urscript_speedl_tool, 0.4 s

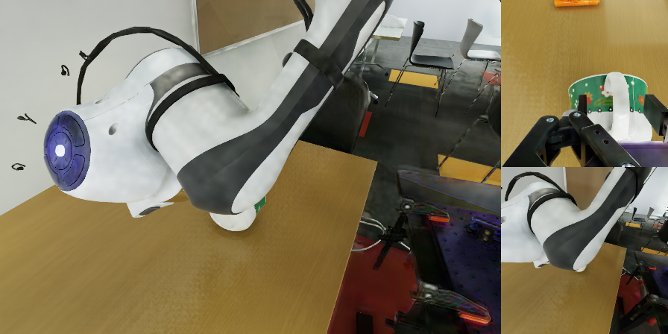R -40 350 435, 34 64 69, 90 1 -44, 56. Camera 493, 1 59 81, 100 -2 0

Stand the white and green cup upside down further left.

speedl(in_tool([-0.001, 0.000, 0.000, 0.00, 0.01, 0.00]), a=5)
rq_move(87)
